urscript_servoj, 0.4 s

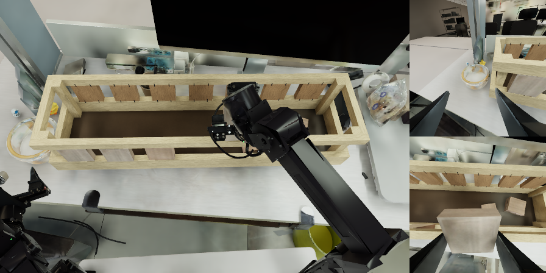R joints 37 97 106 -68 19 26, 363 -105 267, 58 5 -82, 10 -100 1, 77. L joints 54 36 18 3 34 8, 238 461 186, 92 31 -25, 32 -95 -1, 86. Camera 0 -2 892, 46 -2 -89, 1 -100 3
servoj([0.6461, 1.6865, 1.8549, -1.1877, 0.3371, 0.4528]) # right
rq_move(30) # right
servoj([0.9415, 0.6332, 0.3080, 0.0565, 0.5948, 0.1390]) # left
rq_move(1) # left

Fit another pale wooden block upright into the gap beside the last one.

servoj([0.8813, 1.4613, 1.4165, -0.8208, 0.6337, 0.5813]) # right
rq_move(151) # right
rq_move(0) # left
